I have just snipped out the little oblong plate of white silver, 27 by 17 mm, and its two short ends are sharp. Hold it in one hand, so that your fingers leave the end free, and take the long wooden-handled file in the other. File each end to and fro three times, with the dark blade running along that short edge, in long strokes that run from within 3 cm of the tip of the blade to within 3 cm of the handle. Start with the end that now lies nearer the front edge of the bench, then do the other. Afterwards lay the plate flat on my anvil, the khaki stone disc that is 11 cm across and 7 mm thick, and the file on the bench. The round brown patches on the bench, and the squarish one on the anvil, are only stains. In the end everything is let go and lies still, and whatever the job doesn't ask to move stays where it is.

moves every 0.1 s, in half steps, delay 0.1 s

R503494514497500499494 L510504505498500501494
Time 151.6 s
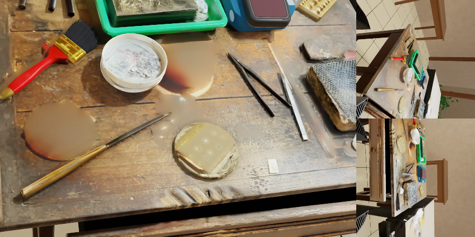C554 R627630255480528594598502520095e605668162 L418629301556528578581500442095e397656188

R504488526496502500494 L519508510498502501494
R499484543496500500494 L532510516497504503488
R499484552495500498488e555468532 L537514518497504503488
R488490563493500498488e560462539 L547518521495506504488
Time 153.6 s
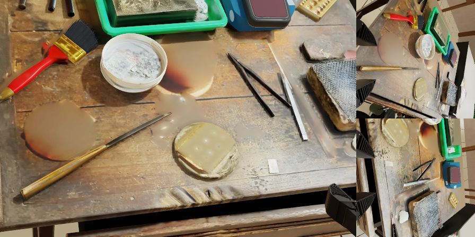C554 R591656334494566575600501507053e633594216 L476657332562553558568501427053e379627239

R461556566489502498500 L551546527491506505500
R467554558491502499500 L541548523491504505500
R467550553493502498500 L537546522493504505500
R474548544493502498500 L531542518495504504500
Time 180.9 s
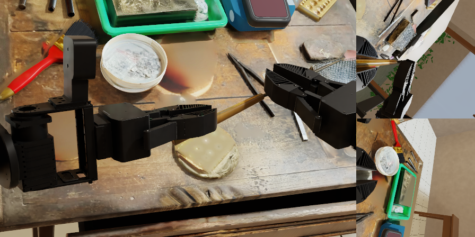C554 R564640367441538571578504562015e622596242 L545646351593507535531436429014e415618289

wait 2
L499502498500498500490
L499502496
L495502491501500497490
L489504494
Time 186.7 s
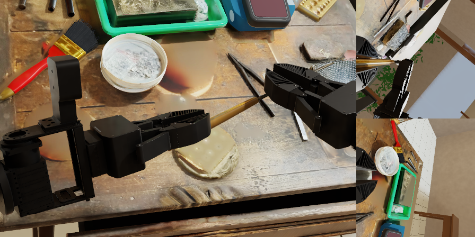C554 R564640367441538571578504562015e622596242 L541647349591499541531436429014e412623287

L473508487
L473510485
L472508483
L472508483
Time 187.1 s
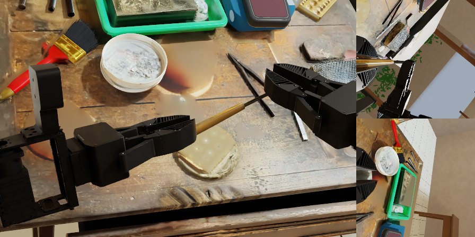C554 R564640367441538571578504562015e622596242 L536648346591498542532437429014e408624284

L471510481
L471510481
L474508482499500498490
L474508482
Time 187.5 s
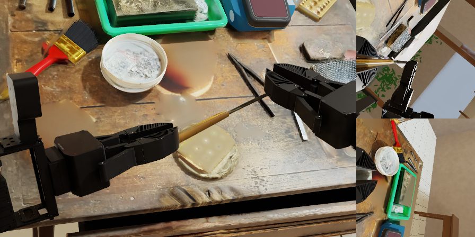C554 R564640367441538571578504562015e622596242 L531649343591498542531437429014e403624280

L475508484
L477508485
L480506486
L482506486
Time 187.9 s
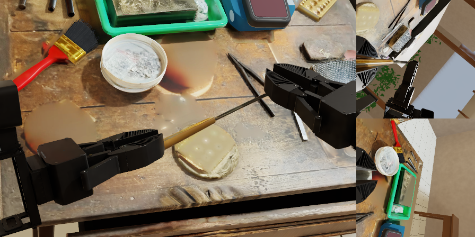C554 R564640367441538571578504562015e622596242 L526650340591497542531437429014e400625277

L485506489500500500490
L487506490
L491504493501498497490
L493502494
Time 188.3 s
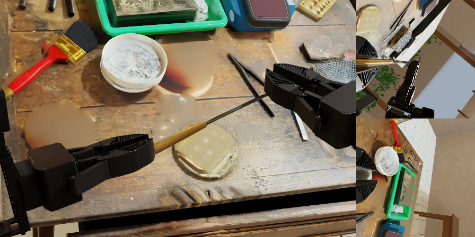C554 R564640367441538571578504562015e622596242 L524650339590496543531437429014e398625275

L496504495
L497502497
hold
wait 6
L501506497
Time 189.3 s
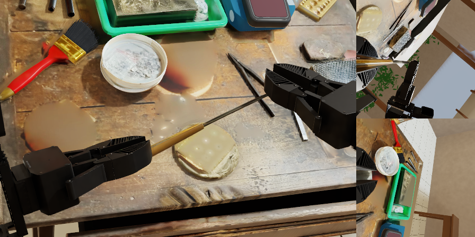C554 R564640367441538571578504562015e622596242 L523651338590496543531437429014e397626275

L500510496501500497490
L494522496498500494490
L490532495493500492490
L487530505482500488490
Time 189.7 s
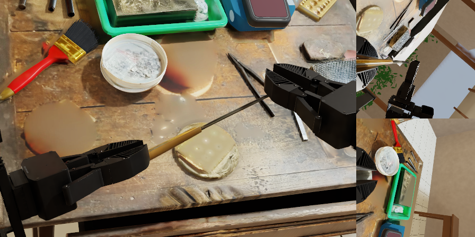C554 R564640367441538571578504562015e622596242 L522654338590493544529435430014e397628275

L489524511476502482490
L492512514471502475490
L494510513465502471490
L497502510463502471490
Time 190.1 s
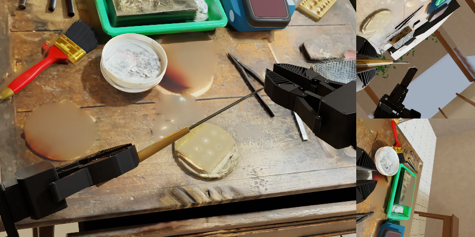C554 R564640367441538571578504562015e622596242 L519657340589487545515417447014e398630274

L498494507465502471490
L501484504471502475490
L504486500475502480490
L506482498483502483490
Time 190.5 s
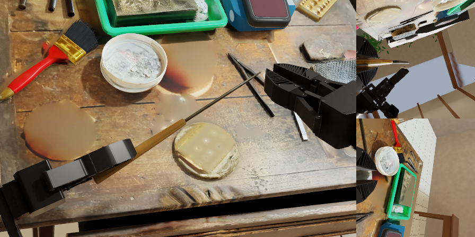C554 R564640367441538571578504562015e622596242 L519656341586482547498406467014e398631274

L504484499487502488490
L506484500493502492490
L507484502
L513488499
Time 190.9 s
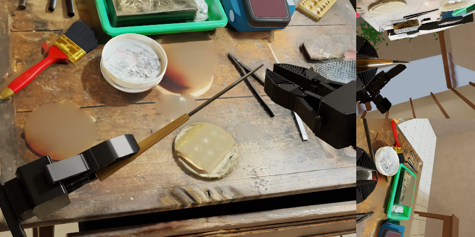C554 R564640367441538571578504562015e622596242 L520654341585480548493404473014e398631275

L521488498
L518492495
L510496494
L505500496
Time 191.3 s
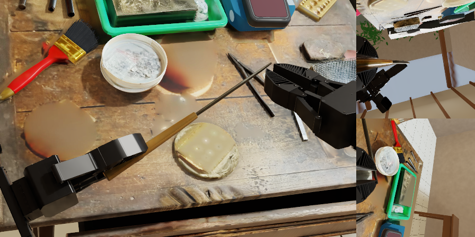C554 R564640367441538571578504562015e622596242 L522652341585479548492404473014e399632276

L505500496501502502490
L506500498
hold
hold
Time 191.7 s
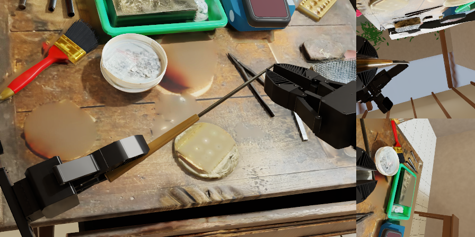C554 R564640367441538571578504562015e622596242 L523652340586480547493404473014e400632276

hold
L504498499
L504496499
L510494503500502500490
L514492508
L520490512
L523490515500502500490
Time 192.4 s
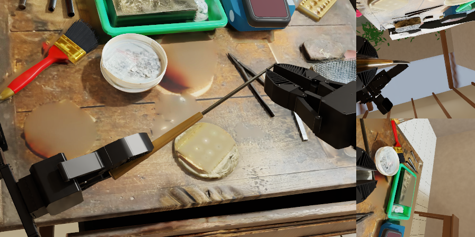C554 R564640367441538571578504562015e622596242 L525652342586480547493404473014e401631277

L524490518
L525488520502502499490
L528486522
L530486523
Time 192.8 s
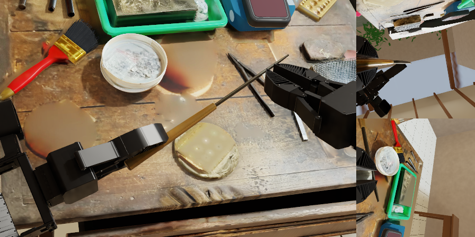C554 R564640367441538571578504562015e622596242 L530650345587480546493404472014e405631281

L533486524500502500490
L531486525
L528486523
L528486522
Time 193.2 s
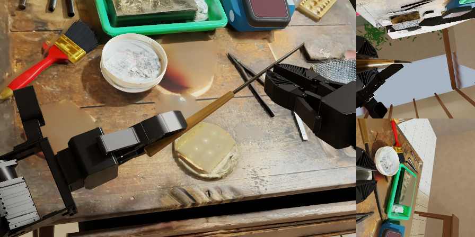C554 R564640367441538571578504562015e622596242 L536648350587481545493404473014e411631285

L526488518500502500490
L524488517
L518490514500504500490
L517492511
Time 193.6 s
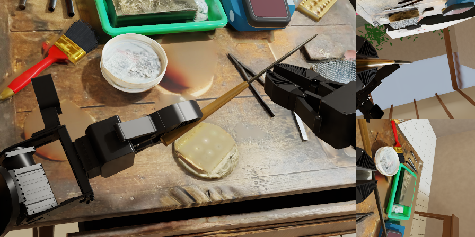C554 R564640367441538571578504562015e622596242 L540647353588481543493404473014e415631288

L512492508
L508494505500502500490
L503498501500504500490
L499500498
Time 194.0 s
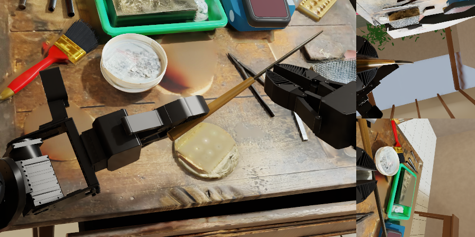C554 R564640367441538571578504562015e622596242 L542646355589482542493404473014e416631288

L495502491500504500490
L489504487
L483506485
L481506484500502500490
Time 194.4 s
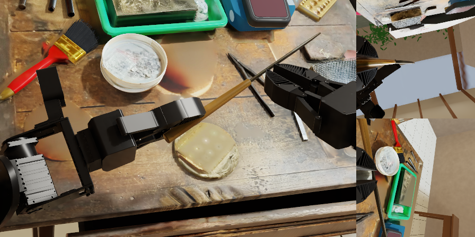C554 R564640367441538571578504562015e622596242 L540647353590481540492404473014e414630287

L478510481
L474510478500502500490
L472512477
L469512475
